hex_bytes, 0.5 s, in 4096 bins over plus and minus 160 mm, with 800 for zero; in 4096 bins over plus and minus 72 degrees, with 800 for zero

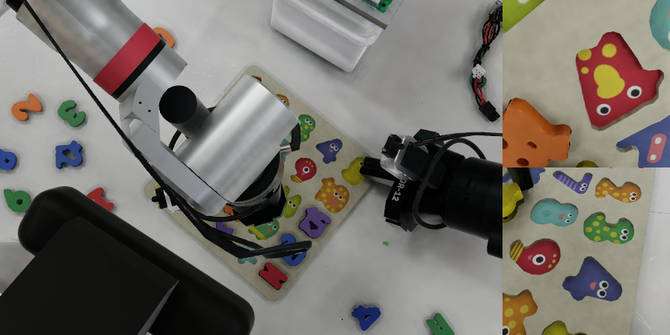R 158 807 144, -75 57 34, 42 0 91, 0. L 8 802 132, 12 99 5, -27 -1 96, 39. Camera 826, 0 98 18, 100 0 0

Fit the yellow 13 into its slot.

800800800800800800FFF8307F4808800800800AB4
